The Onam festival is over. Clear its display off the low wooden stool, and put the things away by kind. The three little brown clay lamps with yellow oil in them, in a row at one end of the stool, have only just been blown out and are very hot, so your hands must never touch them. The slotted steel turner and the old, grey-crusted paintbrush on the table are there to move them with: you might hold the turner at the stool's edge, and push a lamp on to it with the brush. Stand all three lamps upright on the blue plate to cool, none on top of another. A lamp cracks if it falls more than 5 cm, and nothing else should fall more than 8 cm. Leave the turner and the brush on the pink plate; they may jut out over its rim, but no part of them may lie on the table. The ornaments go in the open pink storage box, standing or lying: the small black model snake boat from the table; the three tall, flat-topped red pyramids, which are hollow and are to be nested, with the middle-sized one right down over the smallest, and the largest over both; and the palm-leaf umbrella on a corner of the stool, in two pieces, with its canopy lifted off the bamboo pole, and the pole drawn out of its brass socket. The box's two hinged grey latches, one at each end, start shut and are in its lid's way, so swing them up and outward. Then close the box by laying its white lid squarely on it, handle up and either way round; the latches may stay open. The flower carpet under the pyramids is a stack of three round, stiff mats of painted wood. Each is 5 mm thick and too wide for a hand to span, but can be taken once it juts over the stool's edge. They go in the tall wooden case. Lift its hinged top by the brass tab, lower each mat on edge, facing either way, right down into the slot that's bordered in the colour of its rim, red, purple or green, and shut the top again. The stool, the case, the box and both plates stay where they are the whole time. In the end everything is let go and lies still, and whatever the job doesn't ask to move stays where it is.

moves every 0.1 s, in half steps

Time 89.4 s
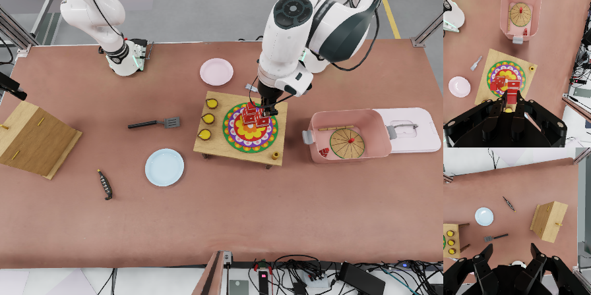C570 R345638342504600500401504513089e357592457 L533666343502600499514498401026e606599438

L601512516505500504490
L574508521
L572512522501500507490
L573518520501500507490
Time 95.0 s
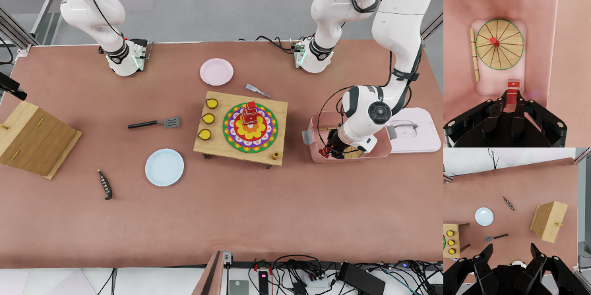C570 R345638342504600500401504513089e357592457 L614744335500600500507500400026e622603427

L501494507
L499492506
L499492506
L500492504500498500519
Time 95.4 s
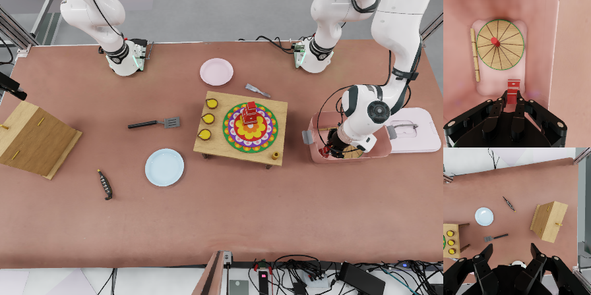C570 R345638342504600500401504513089e357592457 L614744335500600500506500400026e622603427

L501494503500498500519
L499496502500498500519
L499500502500498500512
hold
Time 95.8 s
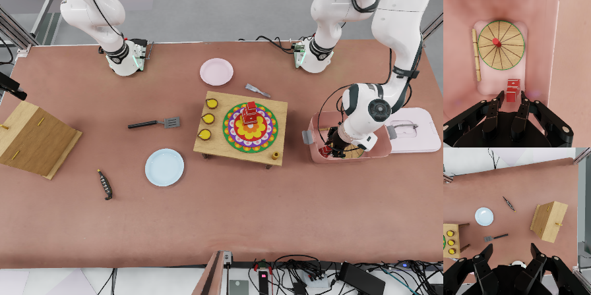C570 R345638342504600500401504513089e357592457 L614742336500600500507500400044e622602428

hold
hold
hold
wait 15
L499452497500500500513
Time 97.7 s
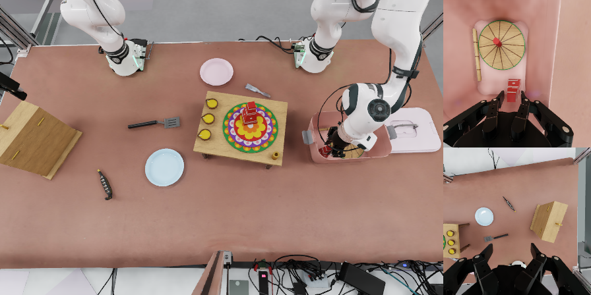C570 R345638342504600500401504513089e357592457 L614742336500600500508500400044e622602429

L499404497500500500513
L493362501502504501513
L487332509502508501500
L456342525502522501500
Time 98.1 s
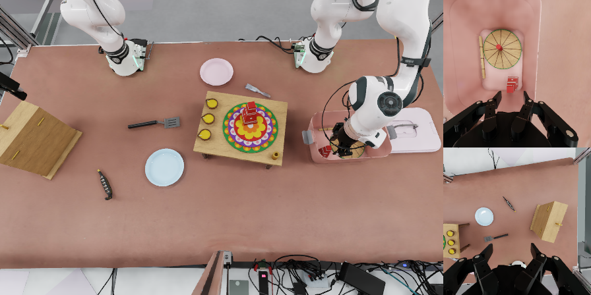C570 R345638342504600500401504513089e357592457 L614730334501600499507499400057e622599434

L428366538501534503500
L409404545503542504500
L404430547505544504500
L414450545505542504500
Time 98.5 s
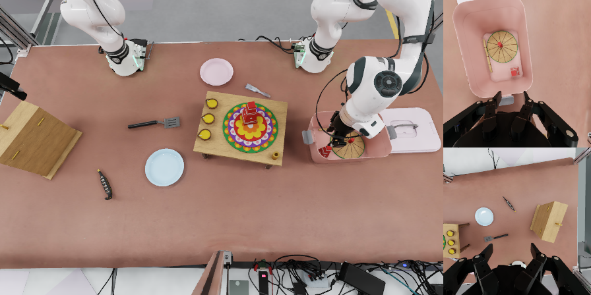C570 R345638342504600500401504513089e357592457 L601712337502600498488498401057e619595446

L418454545505542504500
L421450544505542504500
L424446543505540504500
L421442544505540504500
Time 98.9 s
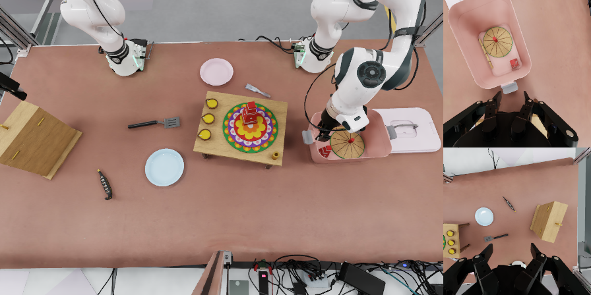C570 R345638342504600500401504513089e357592457 L590707341503600498468499405057e618594449

L417438542504542506500
L420440541505540507500
L417440542505540507500
L415440543505542507500
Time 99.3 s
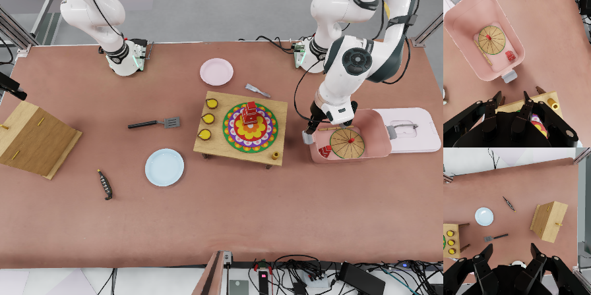C570 R345638342504600500401504513089e357592457 L579701345503600497451499413057e616593453

L416442539505540507500
L414440540505540507500
L413440542508542506500
L417442542508540506500
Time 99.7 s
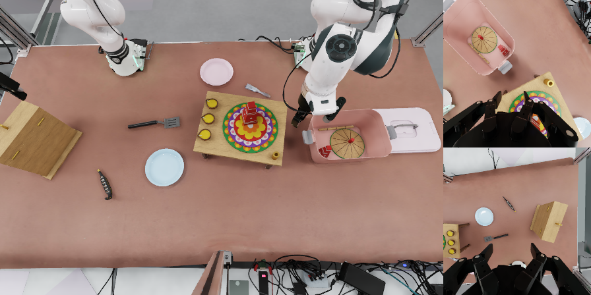C570 R345638342504600500401504513089e357592457 L569695349503600497437499423057e615593455

L415442543508542506500
L413442542507542508500
L415446541507540508500
L412450544508542506500
